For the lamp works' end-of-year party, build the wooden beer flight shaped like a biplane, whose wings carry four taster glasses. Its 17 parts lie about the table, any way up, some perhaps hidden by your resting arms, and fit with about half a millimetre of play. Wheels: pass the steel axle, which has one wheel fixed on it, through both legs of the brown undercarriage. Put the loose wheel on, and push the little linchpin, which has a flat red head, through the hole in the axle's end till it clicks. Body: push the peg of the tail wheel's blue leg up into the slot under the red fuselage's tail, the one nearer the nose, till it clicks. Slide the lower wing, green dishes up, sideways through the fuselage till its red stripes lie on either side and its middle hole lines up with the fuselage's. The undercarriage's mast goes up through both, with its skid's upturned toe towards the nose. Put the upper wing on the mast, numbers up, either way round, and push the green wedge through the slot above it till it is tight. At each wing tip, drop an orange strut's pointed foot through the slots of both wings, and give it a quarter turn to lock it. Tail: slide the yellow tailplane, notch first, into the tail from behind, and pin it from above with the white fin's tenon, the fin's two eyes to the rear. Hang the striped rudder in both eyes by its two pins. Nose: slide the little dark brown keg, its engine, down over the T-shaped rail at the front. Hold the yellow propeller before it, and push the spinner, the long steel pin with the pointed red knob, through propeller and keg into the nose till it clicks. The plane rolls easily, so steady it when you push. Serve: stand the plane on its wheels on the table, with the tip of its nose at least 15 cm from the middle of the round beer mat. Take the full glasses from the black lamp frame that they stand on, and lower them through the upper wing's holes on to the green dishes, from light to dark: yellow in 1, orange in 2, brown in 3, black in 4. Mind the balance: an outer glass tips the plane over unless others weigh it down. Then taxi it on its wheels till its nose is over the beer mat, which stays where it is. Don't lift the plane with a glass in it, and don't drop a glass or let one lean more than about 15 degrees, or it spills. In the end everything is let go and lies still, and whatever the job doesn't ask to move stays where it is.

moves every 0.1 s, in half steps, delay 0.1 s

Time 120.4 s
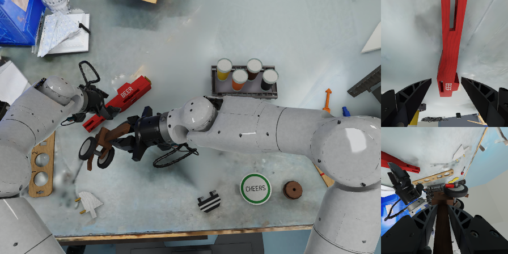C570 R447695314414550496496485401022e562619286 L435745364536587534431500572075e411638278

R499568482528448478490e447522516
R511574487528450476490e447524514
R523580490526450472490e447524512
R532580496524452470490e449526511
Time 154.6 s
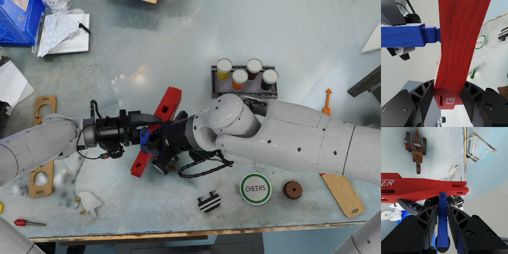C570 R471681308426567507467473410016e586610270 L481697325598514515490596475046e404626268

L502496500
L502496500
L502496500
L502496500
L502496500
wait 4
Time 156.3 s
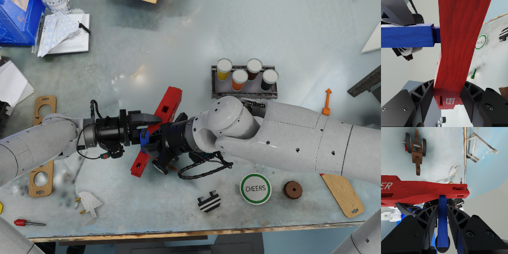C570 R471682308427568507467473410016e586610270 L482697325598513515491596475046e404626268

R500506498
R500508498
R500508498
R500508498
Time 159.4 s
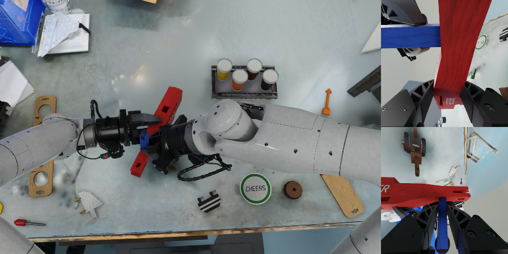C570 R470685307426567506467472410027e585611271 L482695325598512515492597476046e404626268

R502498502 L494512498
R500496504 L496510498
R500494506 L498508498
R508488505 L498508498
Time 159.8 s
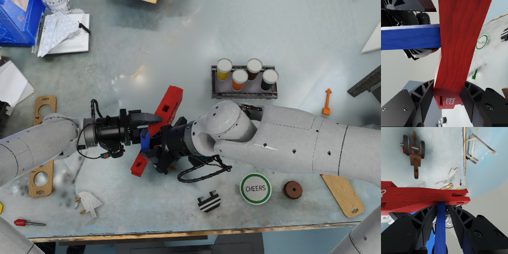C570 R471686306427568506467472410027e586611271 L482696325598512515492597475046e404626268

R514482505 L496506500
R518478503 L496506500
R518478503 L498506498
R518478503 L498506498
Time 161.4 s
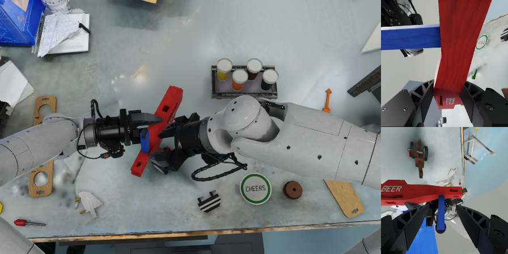C570 R478678306427568506467473410059e592610265 L482696325598512515491597475046e404626268

L498506500
L498504500
hold
hold
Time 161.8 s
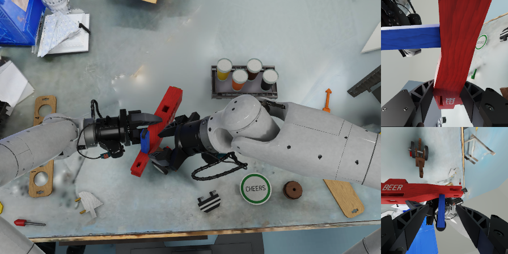C570 R478678306427568507467473410059e593611265 L482697325598513515491596475046e404626268

hold
R500500500496502502500e504506502
R502500500489506507500e514518505
R504500502479512515500e525534510
R508504507469520520500e535552512
R513506511458526525500e545568511
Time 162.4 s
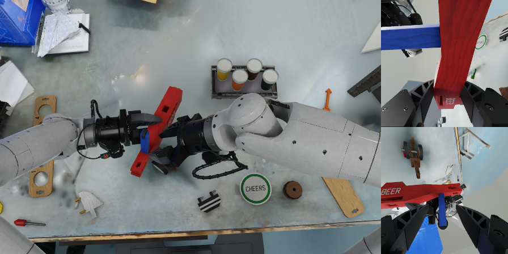C570 R479678307421562504462457418059e597618266 L482697325598513515491596475046e404626268

R523510514448530528500e554582506
R535516518440534530500e558594496
R548524527436540532500e562600480
R566534533432544533500e561602462
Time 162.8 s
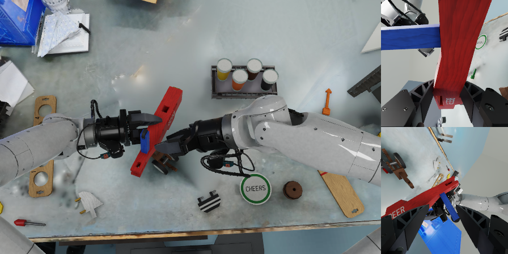C570 R485681311410545503459421454059e608635264 L482697325598513515491596475046e404626268

R582546532426546533500e560600444
R598560531424548531500e555590426
R614570526426550529500e548576409
R627578517426550527500e541558395
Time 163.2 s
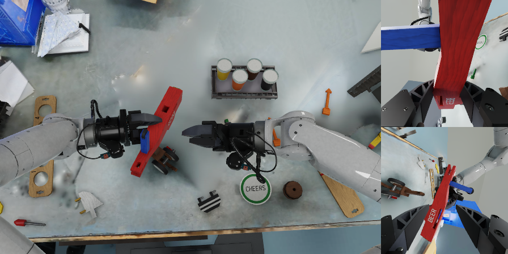C570 R504692316405527515475404516059e619652251 L482697325598513515491596475046e404626268

R638584504428550525500e532536388
R645584492432552521500e524514383
R648582478436550520500e514494385
R645572466445548516500e505476394
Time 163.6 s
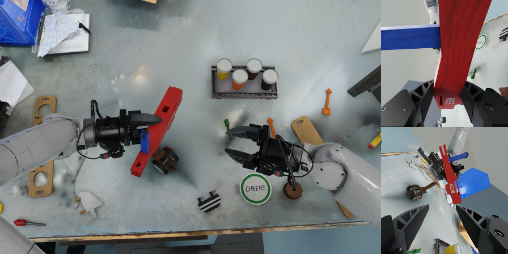C570 R532708315410523536506424564059e624656229 L482697325598513515491596475046e404626268

R641566460451546511500e499460404
R630552453457540507500e492450419
R615538454464536505500e486448435
R601528457470530504500e485448449
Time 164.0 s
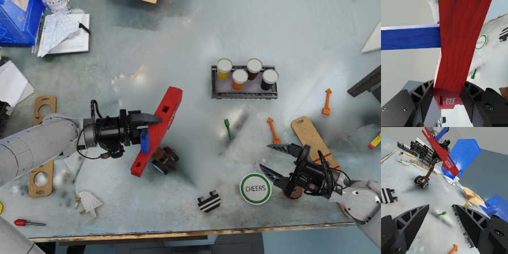C570 R559720307421531553533449579059e623649213 L482697325598513515491596475046e404626268

R581520461478524500500e487454463
R560512472484518499500e488464473
R533504482492510499500e493478485
R511500493e496492496
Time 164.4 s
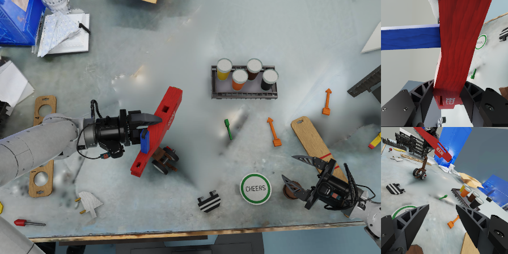C570 R571722301429537559544458579059e621642206 L482697325598513515491596475046e404626268

hold
hold
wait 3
R508506501496502502500e500498504
R528520504488512501500e501492510
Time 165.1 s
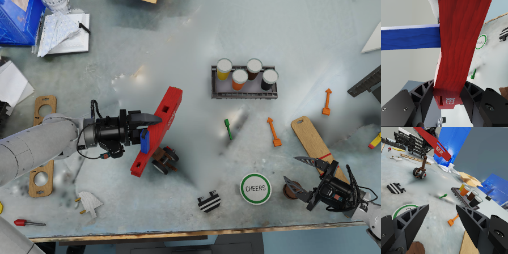C570 R572722301429537560545460579059e621640207 L482697325598513515491596475046e404626268

R555538510480524503500e503486520
R580552510472532504500e502484528
R600566507464538502500e503482536
R610574500462542501500e503484540
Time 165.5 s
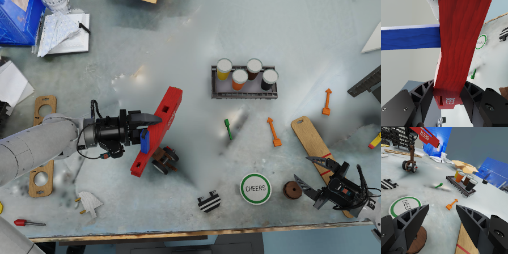C570 R587732303442548566564476573059e621638211 L482697325598513515491596475046e404626268

R611576492462544503500e503488542
R609576484464544503500e503492542
R600568479468542502500e503496540
R584558476472536500500e502498534
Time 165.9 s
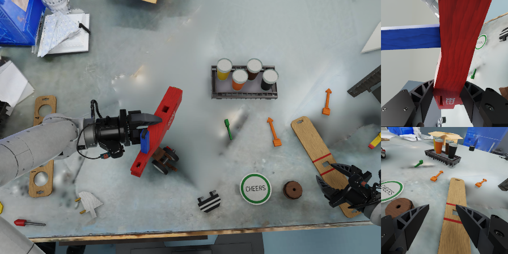C570 R610747300463564567585495552059e622636219 L482697325598513515491596475046e404626268

R566542480480526501500e502500526
R539524489488516501500e501502516
R514512495496506500500e502502506
hold
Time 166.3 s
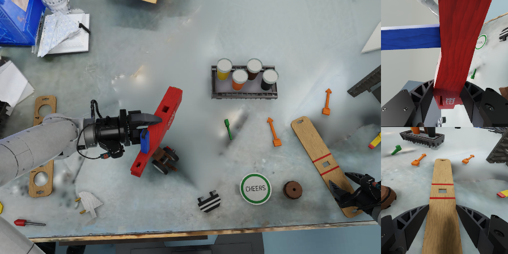C570 R619753298471571565591500541059e622635223 L482697325598513515491596475046e404626268

hold
hold
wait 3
R500502502500500500530
R500504504500500500530
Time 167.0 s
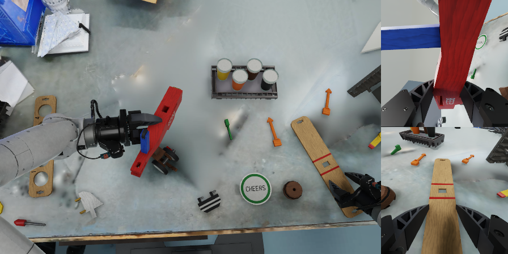C570 R619753298471571565591500541072e622636223 L482697325598513515491596475046e404626268

R498506506500500502518
R497506508
R497504510
R497504512
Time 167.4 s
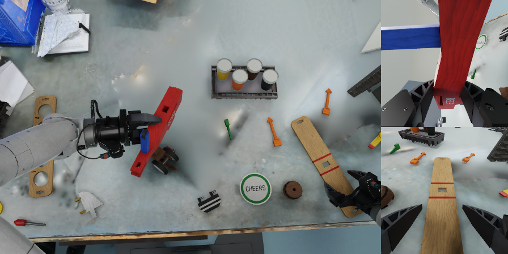C570 R618755298471571565591500541089e623638224 L482697325598513515491596475046e404626268

R495508514
R493510516
R493510516
R495508516
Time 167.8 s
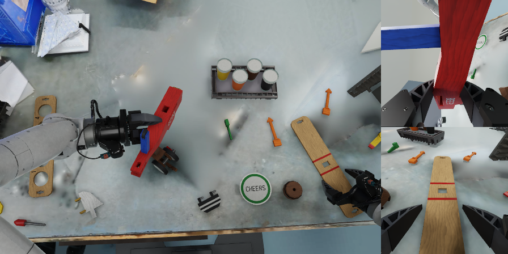C570 R617757300471571564591501541089e623640225 L482697325598513515491596475046e404626268

R495504514
R497500510
R497500510
R499500510
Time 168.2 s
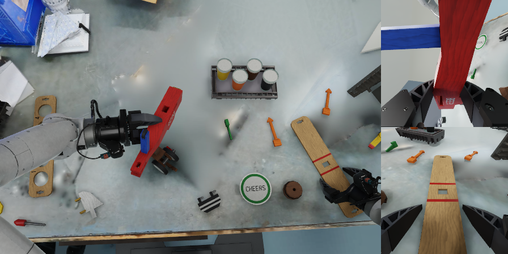C570 R617758301471571564591501541089e623641225 L482697325598513515491596475046e404626268

R497500510
R500498506
R500498504
R500498504500500500460
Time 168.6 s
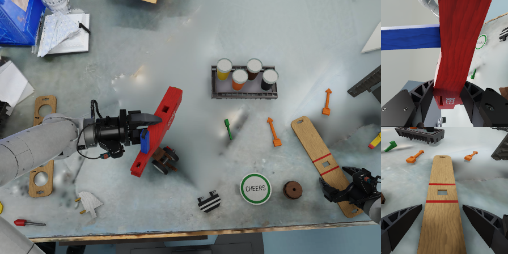C570 R617758302471571565591500541089e624642225 L482697325598513515491596475046e404626268

R498498504500500500460
R498498504500500500460
R498498504500500500460
R498498504500500500460
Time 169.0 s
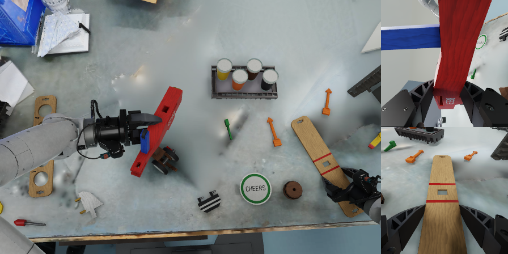C570 R617758302471571564591500541070e624642225 L482697325598513515491596475046e404626268

R498498502500500500460
R498490502
R498482502
R498476504
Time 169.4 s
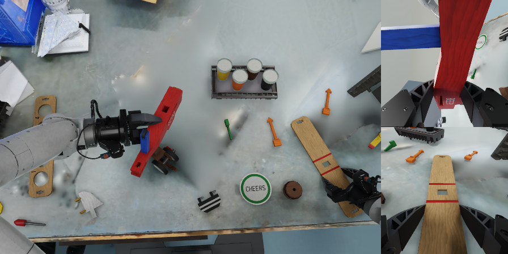C570 R617758302471571564591500540070e623641225 L482697325598513515491596475046e404626268

R497472508
R497472508
R497472508
R498482506
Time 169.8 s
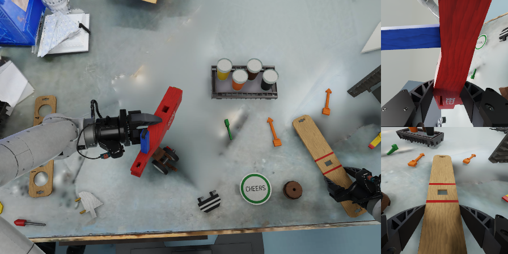C570 R617753302471571564591500540070e623638224 L482697325598513515491596475046e404626268

R498490506
R496494506
R496494506
R498494506
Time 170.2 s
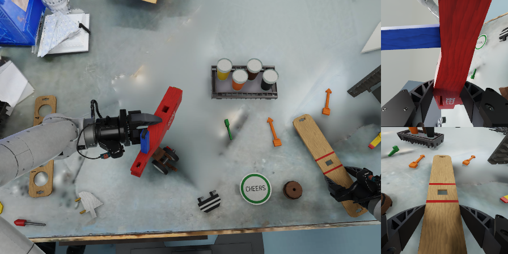C570 R617753302471571564591500541070e622637224 L482697325598513515491596475046e404626268

R498494506
R498494506
R498494506
R498494506
R498494506
R500496504
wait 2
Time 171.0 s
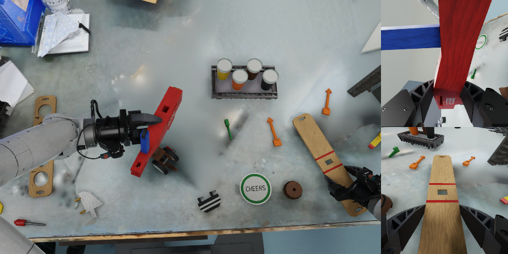C570 R617752302471571564591500541070e622636224 L482697325598513515491596475046e404626268

hold
R500494504e500498500
R495478514502496500490e498490502
R486458527502492502490e494478504
R477442537502490504490e491468507
R467426546502486502490e487460509
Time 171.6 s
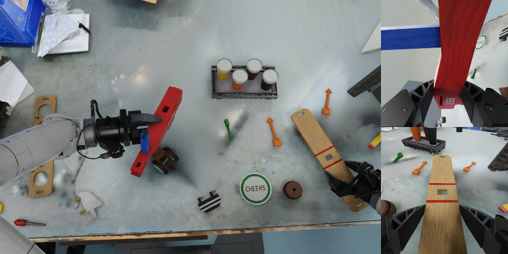C570 R614744307467569564590502545070e621632224 L482697325598513515491596475046e404626268

R452412551500482502490e483452513
R432402553500478504490e479448519
R412398550500472506490e474446526
R391400541498466506490e470446532
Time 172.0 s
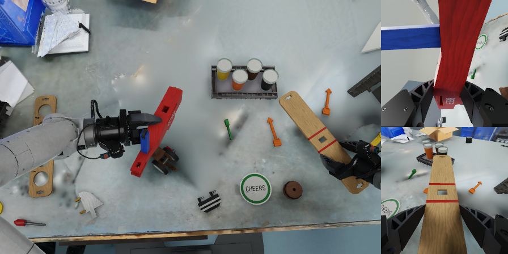C570 R601725317455568557581505558070e617623228 L482697325598513515491596475046e404626268

R374406531494462506490e465446536
R361416516490460505490e463450540
R354426500488460505490e461454541
R353438484487460507490e461460541
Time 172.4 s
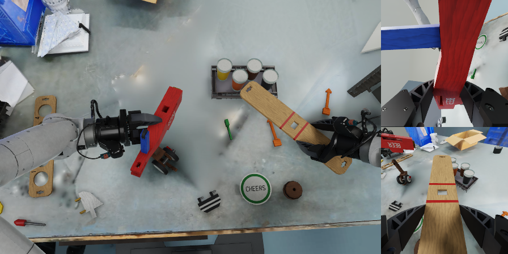C570 R573707321438569538562513577070e610613235 L482697325598513515491596475046e404626268

R360450470485460507490e463468542
R378462463484464505490e465474538
R398472463486470503490e470480532
R426482467490478501490e478486523
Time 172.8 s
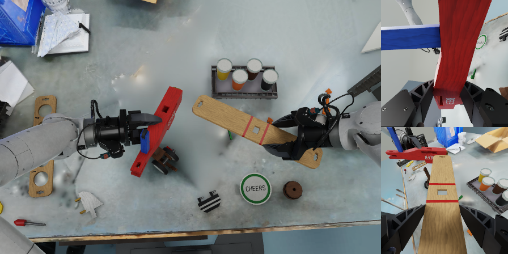C570 R548698315429569514541524588070e603607242 L482697325598513515491596475046e404626268

R455490477494486502490e487492513
R483498491498494502490e495498508
R496504498
hold
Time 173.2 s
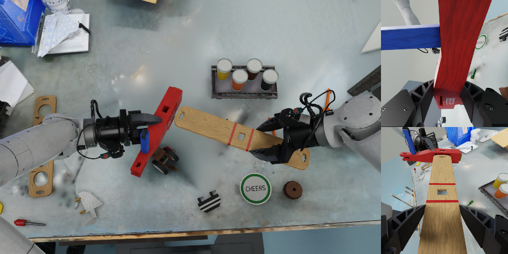C570 R542697312428568508535527590070e601606244 L482697325598513515491596475046e404626268

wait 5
R498500502
R496500504
R496502504
R498502504
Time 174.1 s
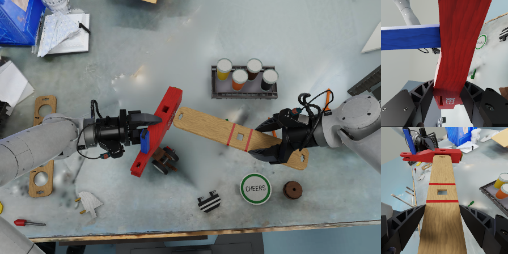C570 R541697312427568508535527590070e601606245 L482697325598513515491596475046e404626268

R498502504
R496502506
R496502506
hold
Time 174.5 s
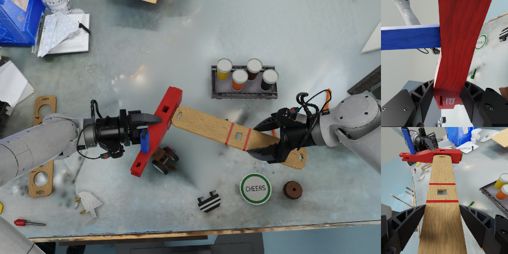C570 R540697313427568508534527590070e601606246 L482697325598513515491596475046e404626268

R500502504
R498502504
R496502506
R498500504
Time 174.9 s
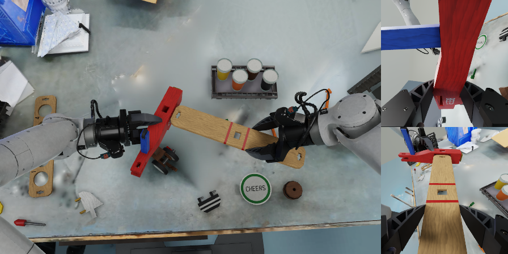C570 R539698313427568508534527590070e601606247 L482697325598513515491596475046e404626268

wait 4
R500500502
hold
R500500504498500500490
R500500504
R496500502
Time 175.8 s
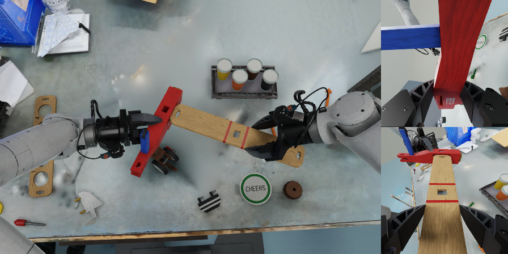C570 R539698314427568507535527590070e600606248 L482697325598513515491596475046e404626268

R494500502
R492502501
R494502502
R494500502
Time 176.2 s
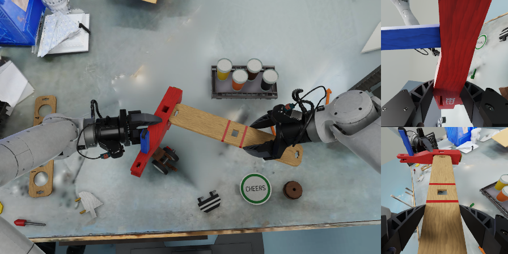C570 R538698315427568507535528590070e600606249 L482697325598513515491596475046e405626268

R492500501
R492502501
R494502502
R494502502
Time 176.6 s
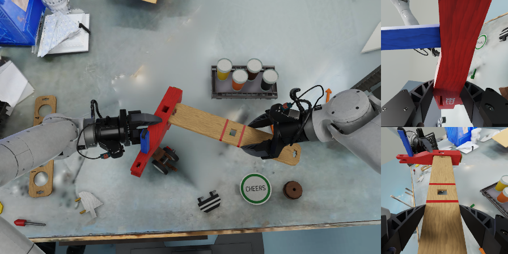C570 R537698315427568507535528590070e599606249 L482697325598513515491596475046e405626268

R494500502
R494500504
R494502504
R496502502
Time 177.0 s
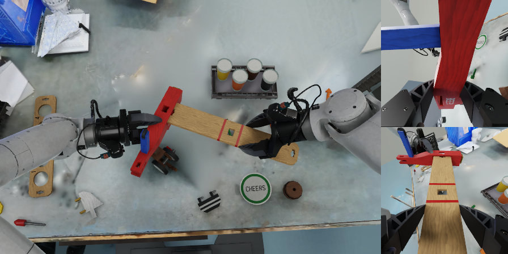C570 R535698315427568507534528590070e599606250 L482697325598513515491596475046e404626268

hold
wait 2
R492502505
R483502507
R481500509
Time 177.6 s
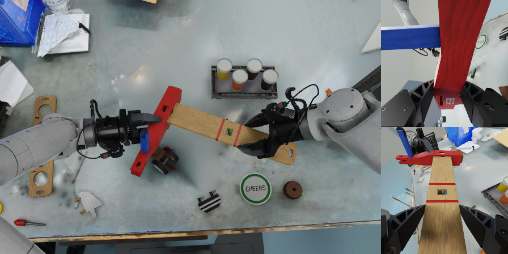C570 R534698316427568507535528590070e598606251 L482697325598513515491596475046e404626268

R483498509
R485500509
R487500507
R489500507
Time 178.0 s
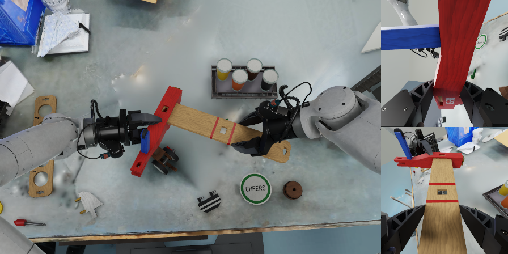C570 R530698317427568507534528590070e597606253 L482697325598513515491596475046e404626268

R489500507
R491500507
R494500506
R496500506
